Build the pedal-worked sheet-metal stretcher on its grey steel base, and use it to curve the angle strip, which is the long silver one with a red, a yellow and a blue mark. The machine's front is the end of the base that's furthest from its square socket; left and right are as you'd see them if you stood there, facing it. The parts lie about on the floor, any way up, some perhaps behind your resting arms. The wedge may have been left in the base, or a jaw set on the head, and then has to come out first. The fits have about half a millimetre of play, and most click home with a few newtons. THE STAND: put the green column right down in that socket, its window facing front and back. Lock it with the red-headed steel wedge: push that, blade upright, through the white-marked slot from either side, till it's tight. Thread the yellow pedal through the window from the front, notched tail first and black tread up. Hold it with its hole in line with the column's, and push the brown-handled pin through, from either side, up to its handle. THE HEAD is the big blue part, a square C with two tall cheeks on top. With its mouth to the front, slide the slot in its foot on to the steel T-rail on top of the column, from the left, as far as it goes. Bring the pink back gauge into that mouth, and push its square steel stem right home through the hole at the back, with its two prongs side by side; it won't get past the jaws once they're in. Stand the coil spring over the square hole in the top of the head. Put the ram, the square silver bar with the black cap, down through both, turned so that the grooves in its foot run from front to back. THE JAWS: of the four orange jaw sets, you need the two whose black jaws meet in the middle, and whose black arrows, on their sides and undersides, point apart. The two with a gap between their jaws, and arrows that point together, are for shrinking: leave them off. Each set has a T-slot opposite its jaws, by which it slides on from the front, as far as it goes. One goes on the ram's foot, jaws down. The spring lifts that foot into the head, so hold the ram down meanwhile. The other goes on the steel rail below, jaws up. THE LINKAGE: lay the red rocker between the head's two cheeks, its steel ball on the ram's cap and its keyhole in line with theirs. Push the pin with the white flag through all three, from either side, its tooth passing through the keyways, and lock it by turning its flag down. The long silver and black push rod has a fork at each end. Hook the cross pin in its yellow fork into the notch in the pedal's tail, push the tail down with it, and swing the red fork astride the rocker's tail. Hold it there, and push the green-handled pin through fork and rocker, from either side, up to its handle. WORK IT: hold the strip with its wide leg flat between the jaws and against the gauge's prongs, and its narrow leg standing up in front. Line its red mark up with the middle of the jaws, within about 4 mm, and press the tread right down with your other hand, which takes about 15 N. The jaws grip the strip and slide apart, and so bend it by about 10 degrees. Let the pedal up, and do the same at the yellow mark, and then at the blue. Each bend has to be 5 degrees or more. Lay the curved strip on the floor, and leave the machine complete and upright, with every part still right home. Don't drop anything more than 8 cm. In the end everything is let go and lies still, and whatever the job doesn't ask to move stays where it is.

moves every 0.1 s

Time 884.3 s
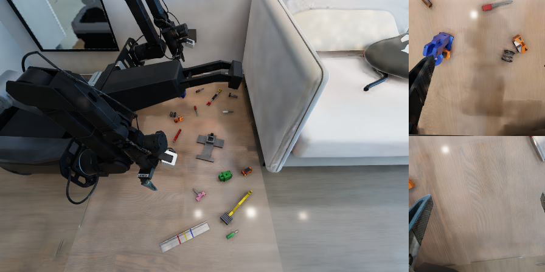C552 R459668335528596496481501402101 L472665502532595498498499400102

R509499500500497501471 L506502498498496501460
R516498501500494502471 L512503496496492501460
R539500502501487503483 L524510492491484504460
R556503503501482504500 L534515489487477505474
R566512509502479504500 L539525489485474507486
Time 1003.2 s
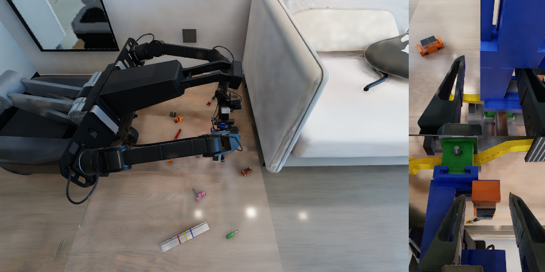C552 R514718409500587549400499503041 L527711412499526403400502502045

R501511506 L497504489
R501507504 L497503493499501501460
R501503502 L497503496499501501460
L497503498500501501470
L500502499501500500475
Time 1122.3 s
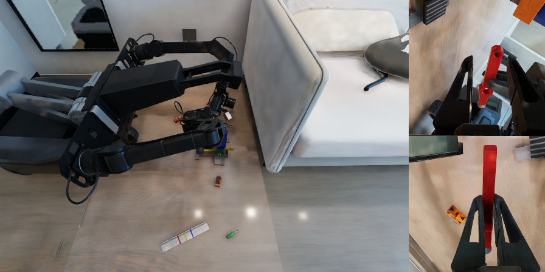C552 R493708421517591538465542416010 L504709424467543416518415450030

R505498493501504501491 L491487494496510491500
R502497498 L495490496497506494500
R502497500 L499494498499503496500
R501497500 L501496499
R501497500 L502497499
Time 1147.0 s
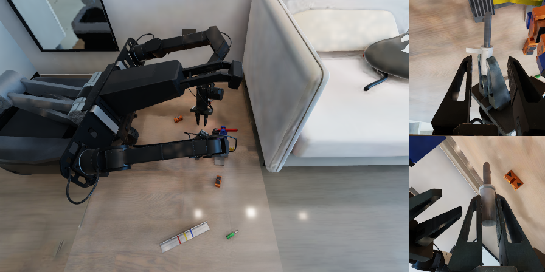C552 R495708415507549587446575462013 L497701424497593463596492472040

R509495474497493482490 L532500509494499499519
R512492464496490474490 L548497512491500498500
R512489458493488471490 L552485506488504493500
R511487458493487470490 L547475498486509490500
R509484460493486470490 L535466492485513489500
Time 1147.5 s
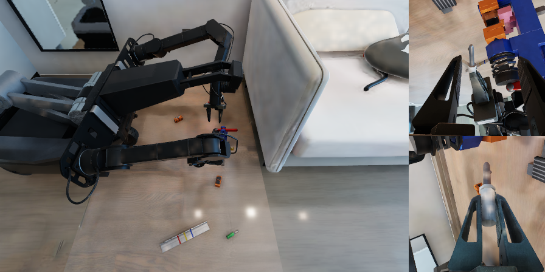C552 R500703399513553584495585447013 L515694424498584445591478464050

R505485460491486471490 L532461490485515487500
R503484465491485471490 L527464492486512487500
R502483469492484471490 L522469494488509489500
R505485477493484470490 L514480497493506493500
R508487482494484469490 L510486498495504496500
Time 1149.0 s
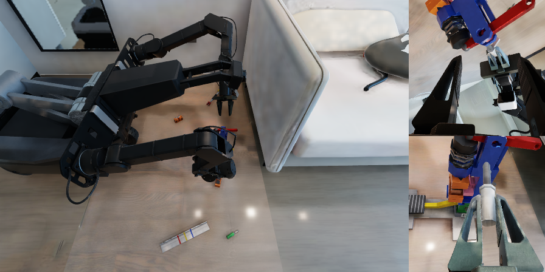C552 R517692386526531592594469484013 L525680421500571429577455455051

R513500504501490469490
R511500504500491470490
R510499507501493474490
R509500510501494479490
R505500511501497488490
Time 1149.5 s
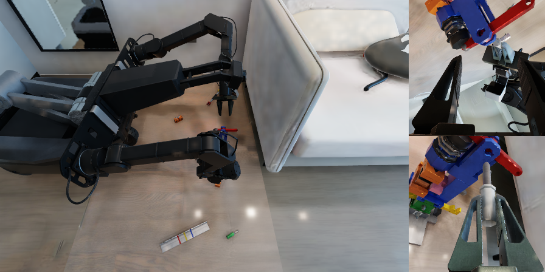C552 R522692389524520595572431496013 L525680421500571429577455455051

R502499511501499497490
R500499507
R500499503
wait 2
R501499501
R501499502
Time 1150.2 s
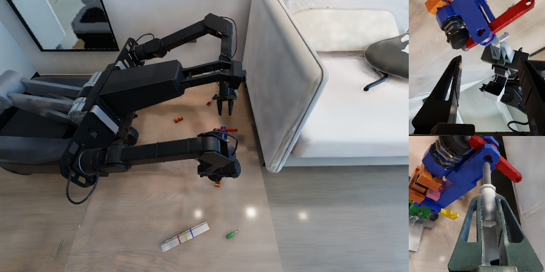C552 R522692391524520595572431496013 L525680421500571429577455455051

R501499502
R500499501501500499490
R500499502
R500499503
R499500505
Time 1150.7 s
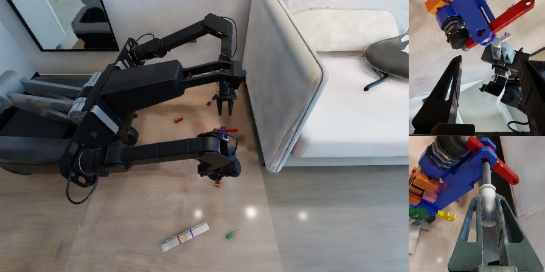C552 R523691392525519595571430495013 L526680421500571429577455455051

R500501505
R500501505
R500500504
R499500504
R500500505
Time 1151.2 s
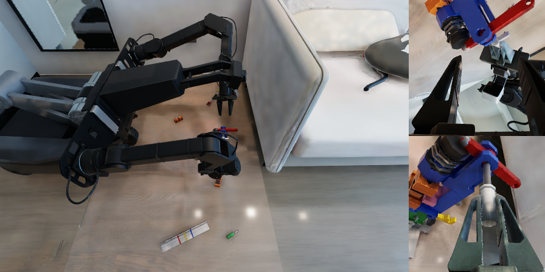C552 R523692394525519595571430495013 L526680421500571429577455455051

R500500505
R500500505
R500500503
R501499503
R501500504
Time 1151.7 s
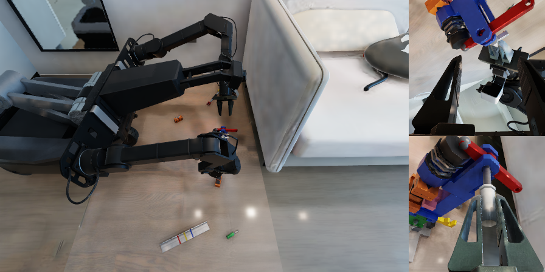C552 R523692395524519595571430495013 L526680421500571429577455455051

R500499505
R500500505
R501500505
R500499504
R500499503
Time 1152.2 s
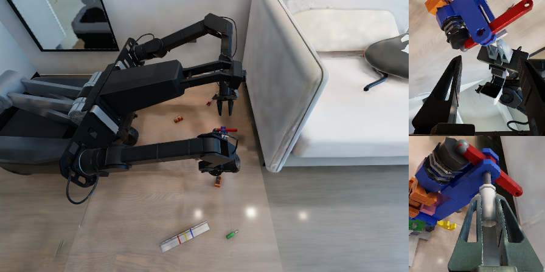C552 R523692397525519595571430495013 L526680421500571429577455455051

R500499504
R500500505
R500500505
R500499505
R500499503
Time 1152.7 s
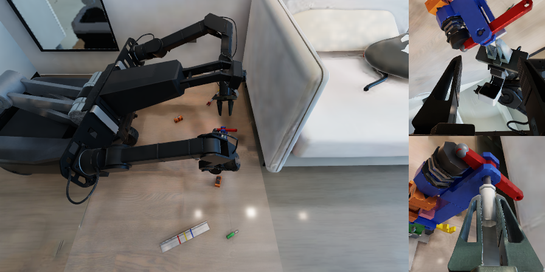C552 R523692399525519595571430495013 L526680421500571429577455455051

R501499503
R501500504
R500499505
R500499505
R501499505
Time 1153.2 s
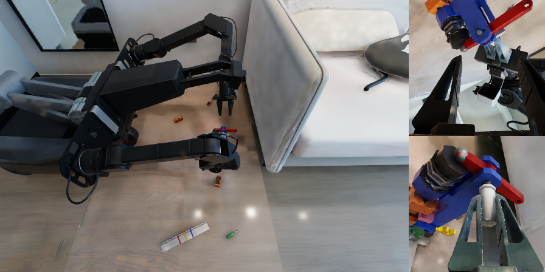C552 R523692401525519595571430496013 L526680421500571429577455455051

R500499504
R500499504
R500500504
R500499505
R501499505
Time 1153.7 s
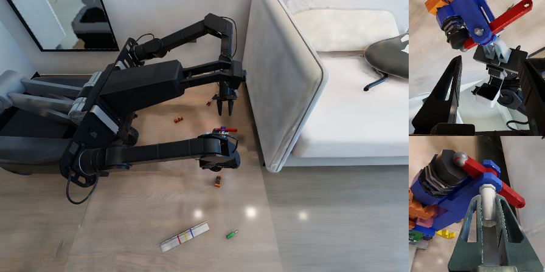C552 R523692402525519595571430495013 L526680421500571429577455455051

R500499505
R500499504
R500499502
hold
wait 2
R500500501501499504490
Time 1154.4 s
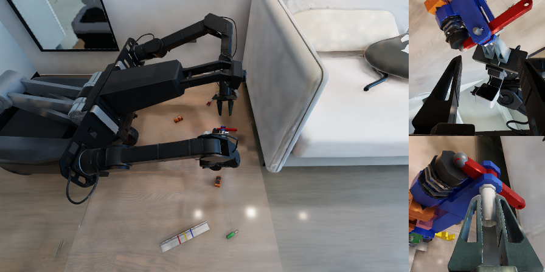C552 R523692403524519595572430496013 L526680421500571429577455455051

R500500500502499509490
R500500499502499519490
R500500499502499527490
R500500499502499532490
R500500499502499532490
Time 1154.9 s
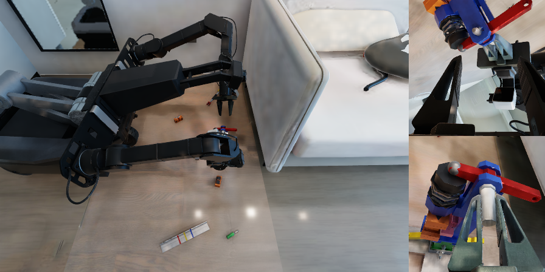C552 R523692403515523596593464494013 L526680421500571429577455455051

R501500499501499532490
R500500499501500533490
R500500499501500533490
R500500499502499532490
R501500499502499532490
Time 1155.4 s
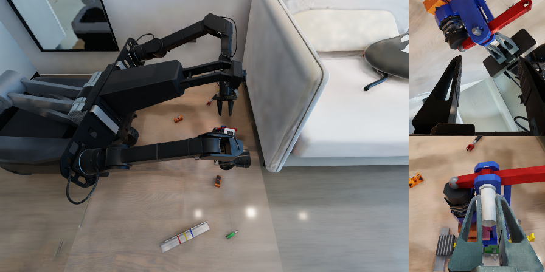C552 R523692403501524597597521494013 L526680421500571429577455455051

R501500499502500532490
R501500499501500527490
R500500499501500522490
R500500499501500515490
R500501499501500509490
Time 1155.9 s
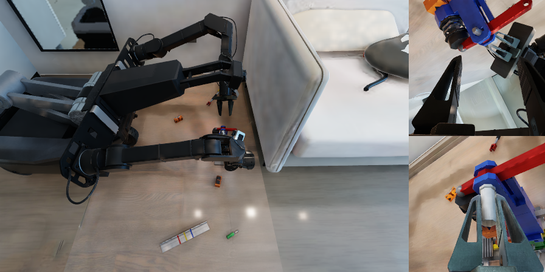C552 R523692403492521597582556495013 L526680421500571429577455455051

R500501499501500505490
hold
hold
hold
hold
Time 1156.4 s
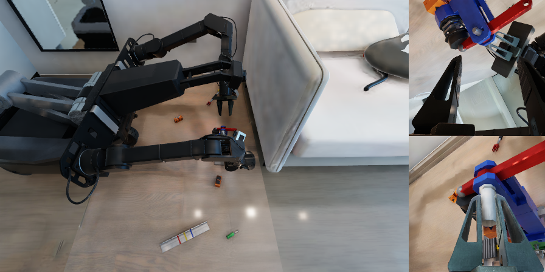C552 R523692403491520598581559495013 L526680421500571429577455455051

R500500499500500501514
R500500499500500500512
R500500499500500500509
hold
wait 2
R500499496
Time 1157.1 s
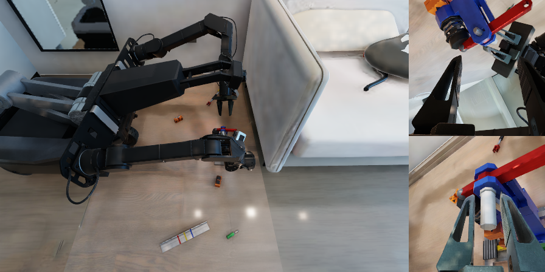C552 R523691403491519598580559496024 L526680421500571429577455455051

R501498492
R502497483
R505495475
R506496478
R505497484499500498500
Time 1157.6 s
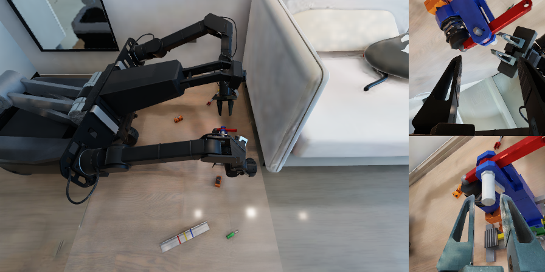C552 R523690396491519598580560496024 L526680421500571429577455455051

R502498492
R502499496
R502499499
R502499499
R501499499
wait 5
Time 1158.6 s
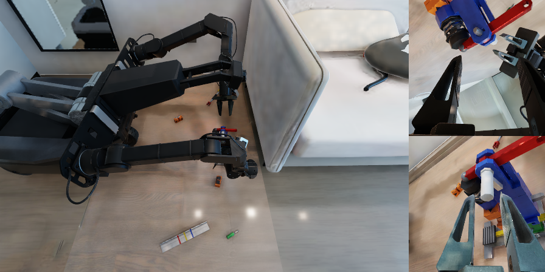C552 R523690394491519598581559496024 L526680421500571429577455455051

R501506495496501501518
R503512490492501501518
R505527475483503503510
R506537463477504505500
R507541452473505505500
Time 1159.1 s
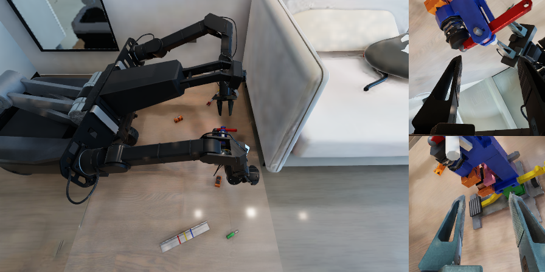C552 R525701383493542590577560478041 L526680421500571429577455455051

R507541447471506505500
R508536443471507505500
R508532441472507504500
R507526438472508503500
R507523436472509503500
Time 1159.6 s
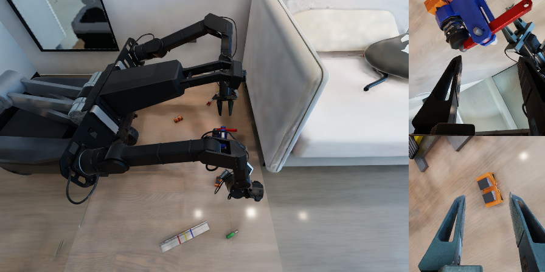C552 R528717355497579561567547442041 L526680421500571429577455455051

R505517434473509503500
R503514433473509503500
R504511433474510502500
R505509435476510501500
R504514437479511501500
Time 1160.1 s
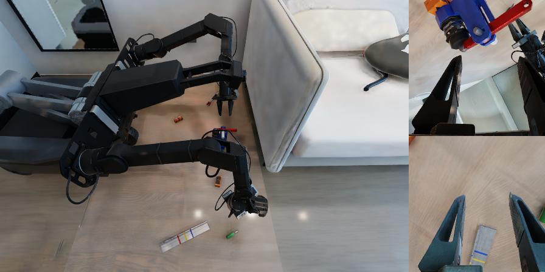C552 R529723323500598522553519418041 L526680421500571429577455455051

R503520439481511501500
R500522449485510501500
R499518459488508500500
R500511473492505499500
R501507482495503499500
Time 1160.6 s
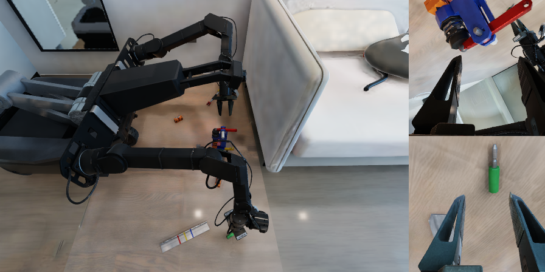C552 R529730303500600502542501409041 L526680421500571429577455455051

R501504491
R500503495
R500502498
R500502498
R499502498
R499502498
R499502499
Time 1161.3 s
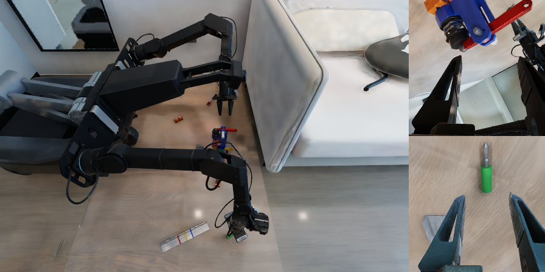C552 R529730301501600500541500409041 L526680421500571429577455455051

hold
hold
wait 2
R500505500500499500500
R500509500500498500500
R501519500501496501500
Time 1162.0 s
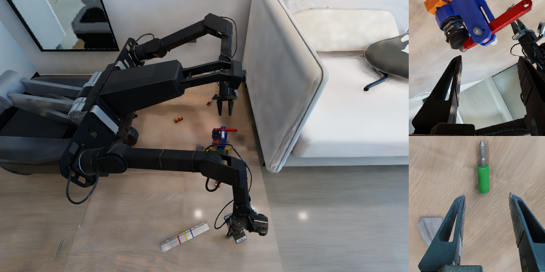C552 R529733300501600499542499409041 L526680421500571429577455455051

R502526501501494501500
R501526502501496500500
R499521502
R500514502
R503510501
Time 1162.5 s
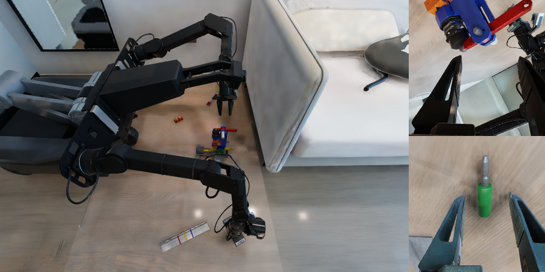C552 R529743300500600500545500411041 L526680421500571429577455455051

R502505502500499500460
R502502502500499500460
R501500502501499500474
R500500502501499500489
R499500501501500500489
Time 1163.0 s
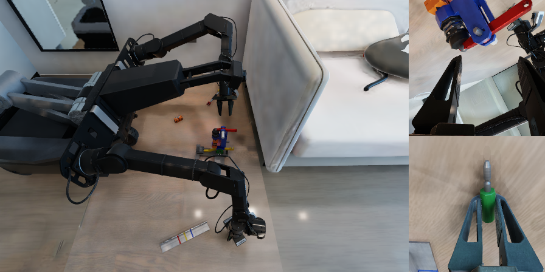C552 R530744300501600500546499411013 L526680421500571429577455455051

R500500501501500500489
hold
hold
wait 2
R500493500
R500487500
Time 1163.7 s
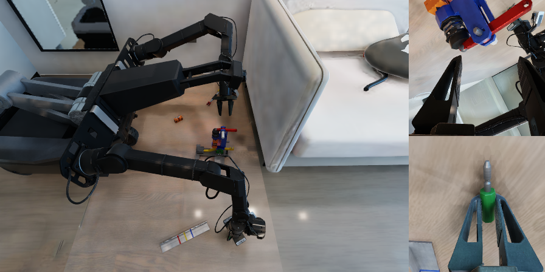C552 R529743301501600501546501411012 L526680421500571429577455455051

R497478507499504501490
R496472512499508501490
R487485532499519501490
R479501548499528502490
R468507563501531503490
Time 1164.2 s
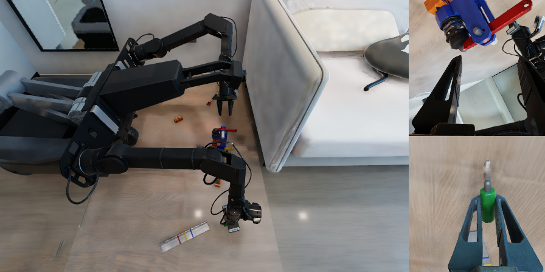C552 R524738314499600499515499401012 L526680421500571429577455455051

R464504563501532503490
R464495562500533502490
R464489559500533501490
R461483555500532500490
R459480552500532500490
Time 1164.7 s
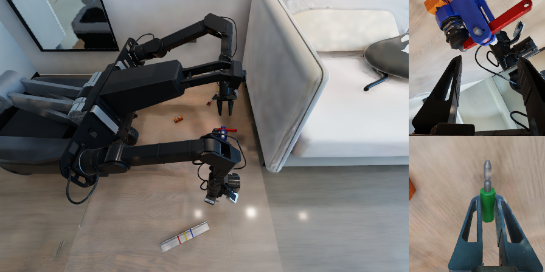C552 R507735341497600499455498411012 L526680421500571429577455455051

R460486551500532500490
R463494552500531500490
R464507556500530501490
R463517560500529501490
R461517562500528500490
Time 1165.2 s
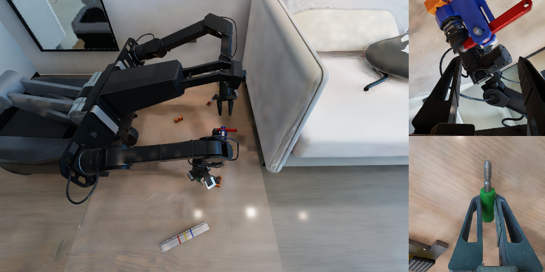C552 R491736367498600499413497451012 L526680421500571429577455455051

R459513562500528500490
R457505562500528500490
R456499561500528499490
R454491559501527497490
R452487556502527497490
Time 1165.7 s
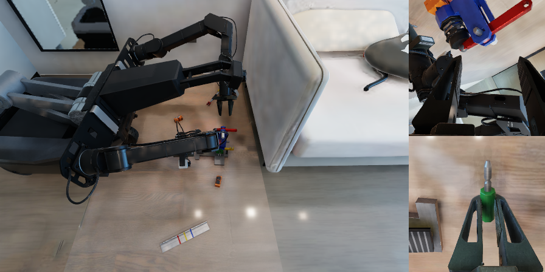C552 R472737395501600498400501503012 L526680421500571429577455455051

R458491544502521498490
R467498532501515498490
R483510515500509498490
R495519507500504499490
R501518502
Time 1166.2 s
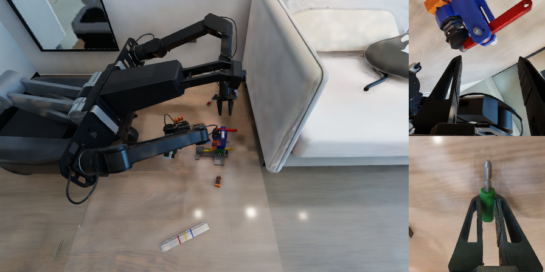C552 R460740407502600500402502521012 L526680421500571429577455455051

R503514499
R501506499
R500502499
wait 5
R501502499
R501504499
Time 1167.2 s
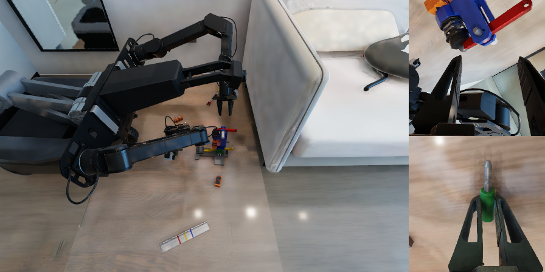C552 R461742407503600500402503522012 L526680421500571429577455455051

R501505499
R500503500
R499503500
R499504500
R499505500500499500490
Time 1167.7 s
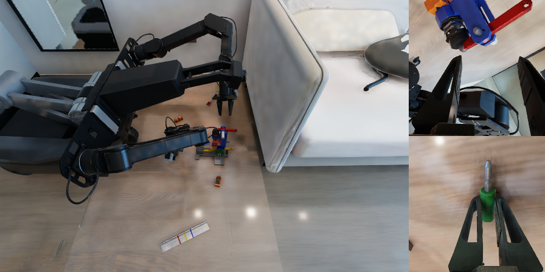C552 R461744407503600500402503521012 L526680421500571429577455455051

R500500500
hold
R500499500
hold
R500500500500500500520
R500500500500500500520
R500500500500500500516
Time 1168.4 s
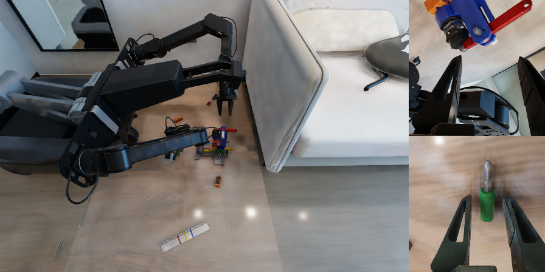C552 R461744407503600500402503521030 L526680421500571429577455455051

hold
hold
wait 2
R500494500
R500488500
R499476499
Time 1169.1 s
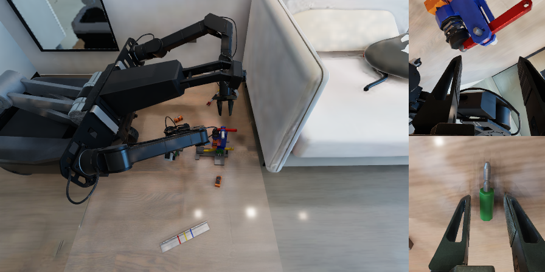C552 R460741406503600499402503520031 L526680421500571429577455455051

R500467501
R500471502
R500479501
R499490500
R499496500
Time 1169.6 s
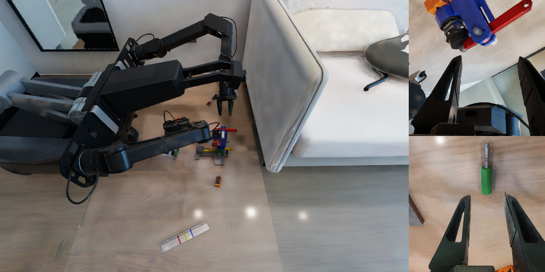C552 R461732406503600500402503521031 L526680421500571429577455455051

hold
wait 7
L501508504502499499493
L501516509505499499493
L501534522510498499500
L501548532514498499500
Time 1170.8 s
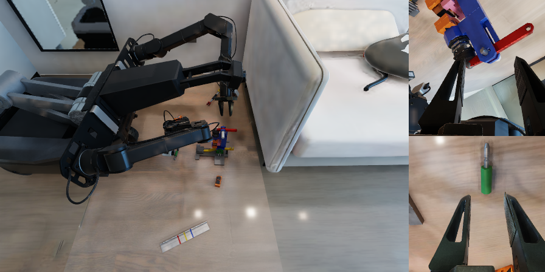C552 R460732406503600500402503521031 L528687427504576435577456454044

L500557542517497499500
L498558547518497499500
L498554553518497499500
L497550556517497500500
L496546560517497500500
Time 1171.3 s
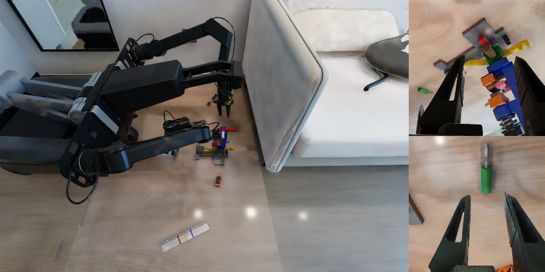C552 R460732406503600500402503521031 L529711451510591459579468448044

L496542562517498499500
L494537565517498500500
L493534567517497500500
L491528569517497500500
L489525570516497500500
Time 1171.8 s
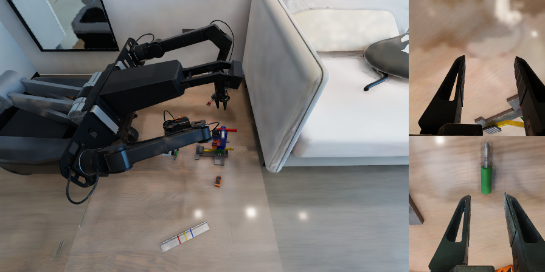C552 R460732406503600500402503521031 L528727482514598486581481445044

L488519571516497501500
L487515573517496501500
L486509571516496500500
L485505570515497500500
L485502560513498501500
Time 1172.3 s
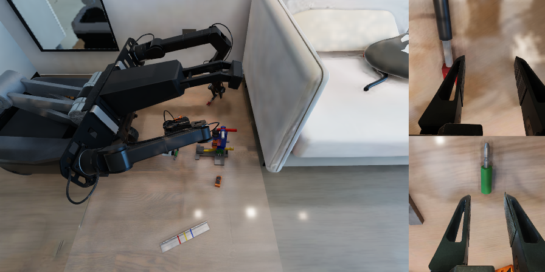C552 R460732406503600500402503521031 L524731515516598513584494446044

L487500550511498501500
L491499532507498501500
L492500522505498501500
L495501510
L495501505
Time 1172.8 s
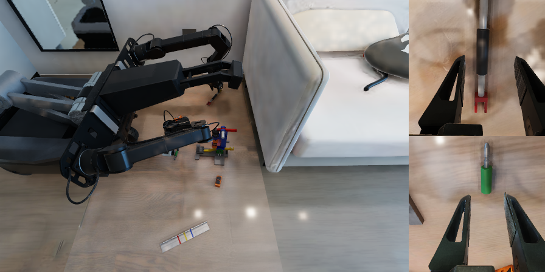C552 R460732406503600500402503521031 L522730527515596522585499448044

L496501502
L497501502
L498501502
L498501501
L498501501
L498501501
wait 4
L500505501
L501510502
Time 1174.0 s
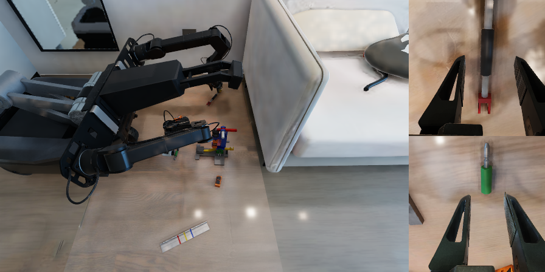C552 R460732406503600500402503521031 L521732527514596523586500448044

L502520504499501501500
L505525505
L504524505
L504519505
L504513503
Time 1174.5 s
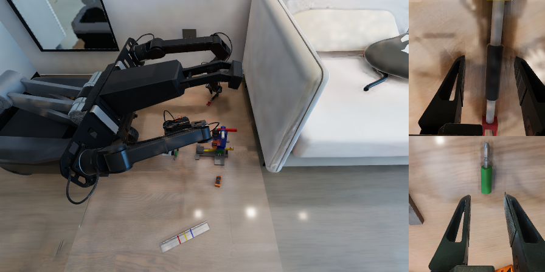C552 R460732406503600500402503521031 L521741530513597522585500448044

L505509502
L503505500500500500460
L503502500500500500460
L503500499500500499471
L502500499500500499487
